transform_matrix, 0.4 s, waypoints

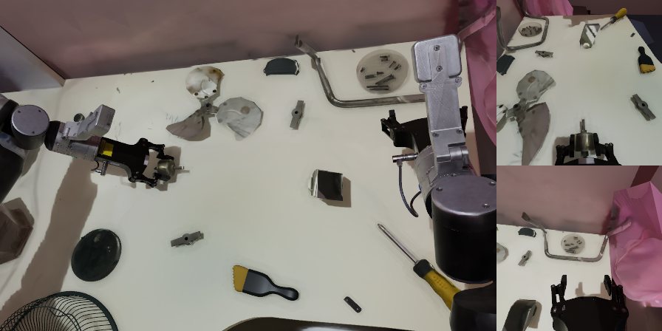R 464 -245 155, 81 8 -58, 13 -99 4, 69. L 427 236 31, 2 -67 -74, -100 -3 0, 35. Camera 156 -195 700, 36 32 -87, 13 -95 -29
right matrix: 0.572 0.132 0.810 0.464 0.108 -0.990 0.085 -0.245 0.813 0.039 -0.581 0.155; gripper: 0.069
left matrix: 0.019 -1.000 0.018 0.427 -0.742 -0.026 -0.670 0.236 0.670 0.000 -0.742 0.031; gripper: 0.035

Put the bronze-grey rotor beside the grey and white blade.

left matrix: 0.022 -1.000 0.022 0.427 -0.742 -0.031 -0.670 0.234 0.670 -0.002 -0.742 0.020; gripper: 0.050
